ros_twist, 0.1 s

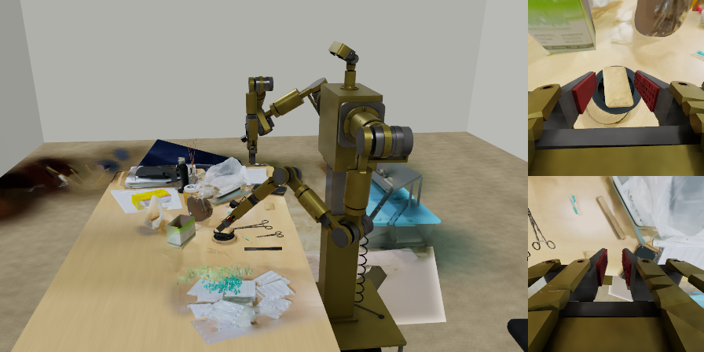R 361 -248 198, 0 0 -100, 8 -100 0, 21. L 504 103 46, 59 -37 -71, -52 -85 1, 53. Camera 527 1774 862, -10 -93 -34, -99 11 0

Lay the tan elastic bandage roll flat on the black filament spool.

right_twist: {linear: {x: 0.000, y: 0.000, z: 0.000}, angular: {x: 0.00, y: 0.00, z: 0.00}}
right_gripper: {position: 0.024}
left_twist: {linear: {x: 0.000, y: 0.006, z: 0.055}, angular: {x: 0.00, y: 0.00, z: 0.00}}
left_gripper: {position: 0.054}
